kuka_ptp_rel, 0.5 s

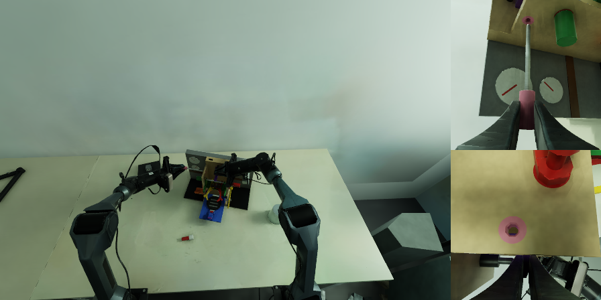R joints 13 120 -97 62 60 87, 450 -34 208, 19 81 -55, -98 21 -3, 5. L joints 2 118 -73 81 -55 25, 493 137 186, 56 -78 -27, -33 9 -94, 14. Camera -54 -41 936, 66 -3 -75, -3 -100 1

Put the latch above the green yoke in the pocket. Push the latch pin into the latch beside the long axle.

R: PTP_REL {A1 -0.29, A2 0.78, A3 -1.35, A4 -0.28, A5 0.52, A6 0.41}
R: GRIP(0.0)
L: GRIP(0.0)
